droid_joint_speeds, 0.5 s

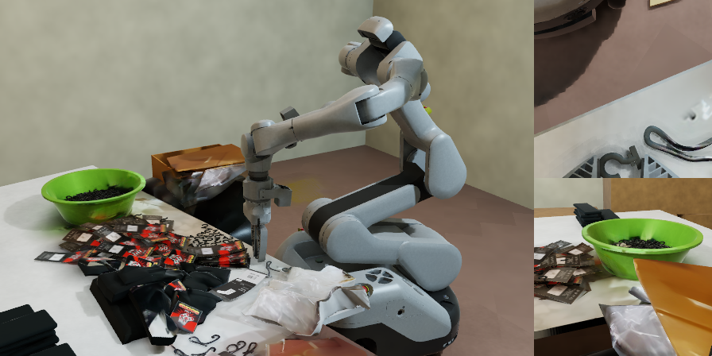R joints -127 2 8 -162 5 -16 6, 345 -256 170, 94 1 -35, 1 -100 1, 119. L joints -39 49 108 -84 24 -51 -59, 496 232 20, 0 0 -100, 1 100 0, 29. Camera 1026 1745 842, -32 -88 -34, -94 34 0

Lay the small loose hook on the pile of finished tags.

[0.00, 0.00, 0.00, 0.00, 0.00, 0.00, 0.00, 0.01, -0.12, 0.04, 0.01, -0.06, -0.15, -0.04, -0.13, 0.79]
